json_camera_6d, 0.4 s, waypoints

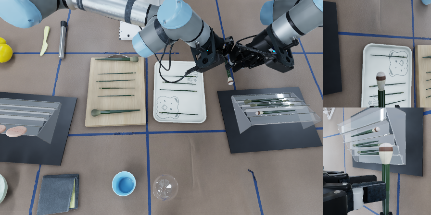R 223 -177 740, 64 19 74, -76 30 58, 8. L 240 -137 708, -49 37 79, -87 -17 -46, 32. Camera 808, 6 -41 -91
{"right": {"position": [0.223, -0.177, 0.740], "rotation": [0.117, 0.935, -0.336, -0.758, 0.302, 0.578], "gripper": 0.008}, "left": {"position": [0.240, -0.137, 0.708], "rotation": [0.038, 0.912, -0.409, -0.869, -0.172, -0.463], "gripper": 0.032}}

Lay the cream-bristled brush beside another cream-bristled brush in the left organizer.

{"right": {"position": [0.223, -0.177, 0.741], "rotation": [0.115, 0.935, -0.334, -0.759, 0.300, 0.578], "gripper": 0.000}, "left": {"position": [0.234, -0.134, 0.723], "rotation": [0.038, 0.912, -0.408, -0.869, -0.171, -0.464], "gripper": 0.024}}
